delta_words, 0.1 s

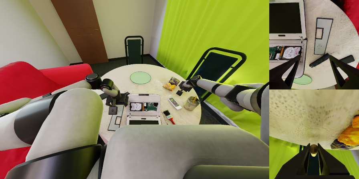R 501 555 537, 38 87 32, -63 -1 78, 22. L -111 446 283, 2 100 0, -100 2 3, 89. Base. Camera 602, -1 71 70, 100 1 0

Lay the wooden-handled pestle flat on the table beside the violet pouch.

R right 3 down 8 away 1 tipaway 0 close 22
